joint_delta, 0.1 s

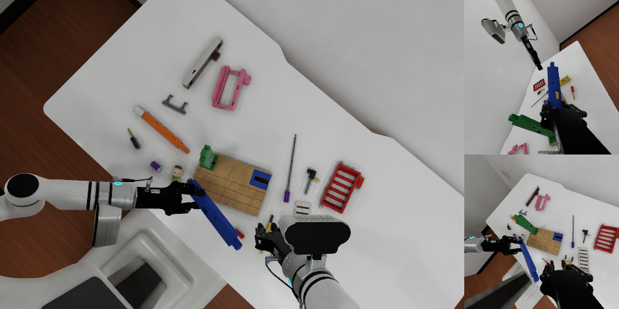R joints 68 61 6 95 -65 26 -1, 317 -118 193, 6 39 -92, 66 -71 -25, 25. L joints 26 -110 -54 -87 69 -29 162, 255 35 136, 60 -68 -42, -72 -23 -65, 38. Camera 319 -14 843, 9 9 -99, 68 -73 0

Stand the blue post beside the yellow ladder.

R388535615405607615302501 L428495516511545525500462
